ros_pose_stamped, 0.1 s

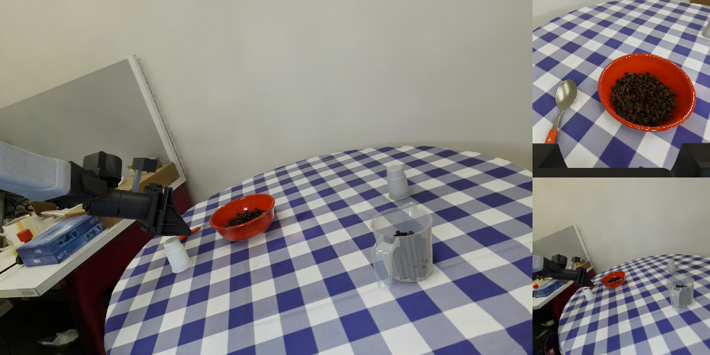R 534 161 68, 76 -31 -57, -35 -94 3, 38. Camera 140 -404 339, 76 57 -31, 49 -82 -30
pose: {position: {x: 0.5342, y: 0.1612, z: 0.0683}, orientation: {x: 0.873, y: -0.152, z: 0.453, w: 0.096}}
gripper: {position: 0.0378}

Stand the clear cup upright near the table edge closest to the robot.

pose: {position: {x: 0.5302, y: 0.1264, z: 0.1005}, orientation: {x: 0.861, y: -0.133, z: 0.485, w: 0.077}}
gripper: {position: 0.0434}
